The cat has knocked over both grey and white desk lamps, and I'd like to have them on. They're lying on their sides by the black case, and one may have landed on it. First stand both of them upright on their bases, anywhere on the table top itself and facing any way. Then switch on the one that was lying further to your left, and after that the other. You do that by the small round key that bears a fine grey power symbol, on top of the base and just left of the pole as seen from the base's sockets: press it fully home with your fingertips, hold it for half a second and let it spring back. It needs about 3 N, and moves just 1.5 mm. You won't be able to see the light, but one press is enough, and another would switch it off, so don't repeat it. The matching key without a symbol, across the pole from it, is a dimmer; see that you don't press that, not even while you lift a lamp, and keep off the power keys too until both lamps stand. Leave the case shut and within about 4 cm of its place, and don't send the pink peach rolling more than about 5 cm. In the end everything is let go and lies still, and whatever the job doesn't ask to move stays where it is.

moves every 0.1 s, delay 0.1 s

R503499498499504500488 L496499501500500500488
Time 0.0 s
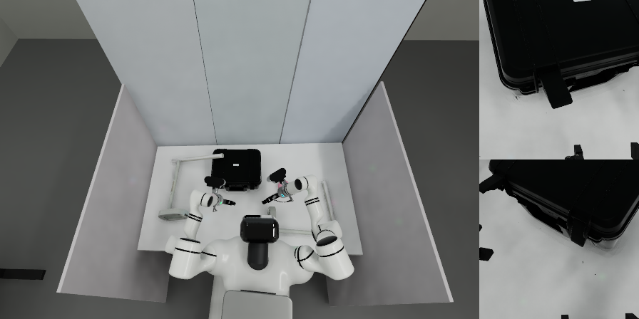C561 R535840379463592511578524558062e582773319 L482843376526593527594482472062e442780305

R506499496499508499488 L492498501501499501488
R512499491498515499491 L482497503502498502492
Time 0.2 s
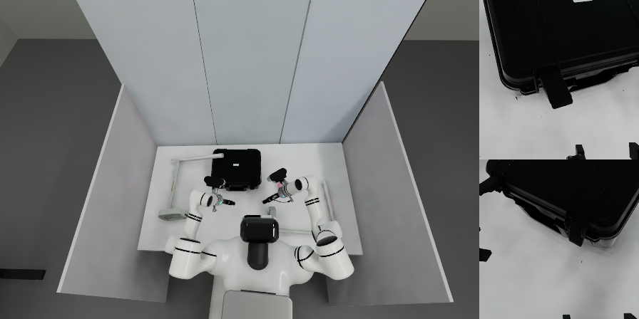C561 R535839378463592512580525555056e582773318 L481843376526593527594482472056e442780305

R516499486497521498500e511507479 L475496504503498503500e477492498
R523499481495528498500e512507475 L465495507504498504500e472490497
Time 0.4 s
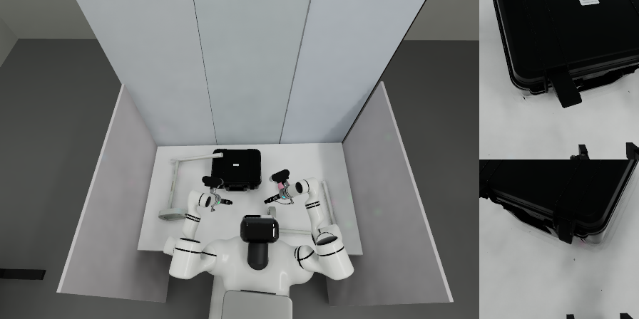C561 R538839376466593515587525543051e583775314 L478842377524593529595484473051e440779304

R528498481496531497500 L459495508504498505500
R530500480495533496500 L454496509504496505500
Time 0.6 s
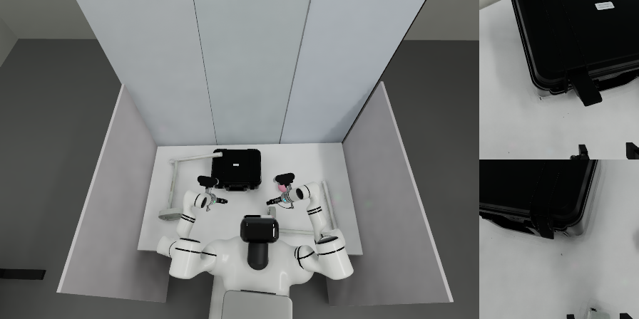C561 R543838373471594519594525523051e584776309 L470841379521592532596487474051e434778303

R525500478495533497500e500506477 L454497510505496505500
R526501478495533497500e503504481 L453498511505496506500
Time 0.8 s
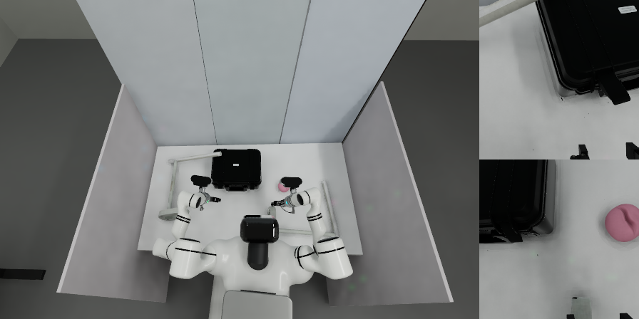C561 R548838369478595522597523498051e583778304 L461841381517592535597492476051e431776302

R529501479495532497500 L453499510505496506500
R529501479495533497500 L453500510505497505500
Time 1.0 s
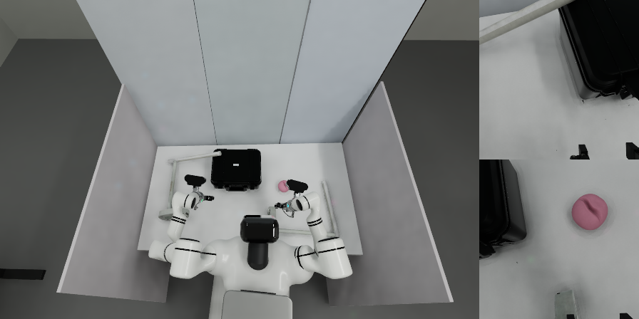C561 R553838365485596523594521474051e583779300 L452840383512591539598496478051e428775300

R525501479495533498500 L452502510505496505500
R525504479495534497500e499501492 L453504511505496505500
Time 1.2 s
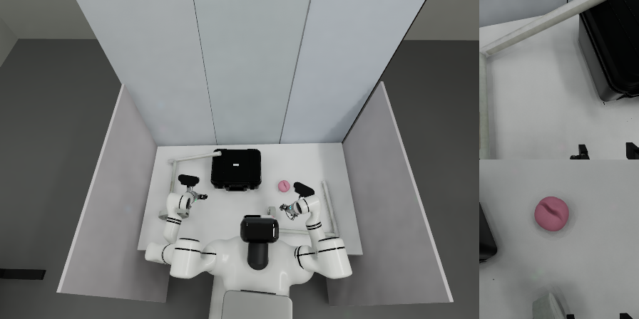C561 R559838361493597522585518451051e581780297 L443840386508590543598501480051e425774298

R525507478494534497500e503500495 L454506511504496505500
R529510479494531496500 L454508511504496505500
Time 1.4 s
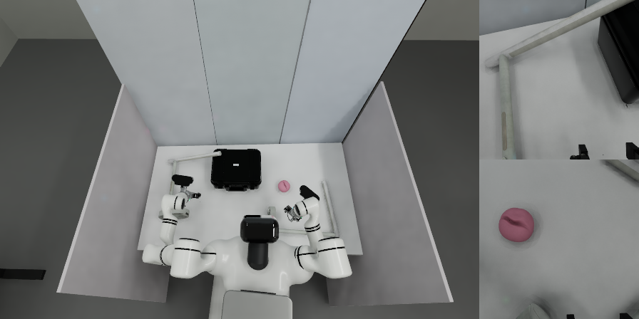C561 R564839356499598519570514430051e580780296 L433841388504589546598505483051e424773297

R529513479495533497500 L455510512505496505500
R525517478495534498500 L457513511505496505500
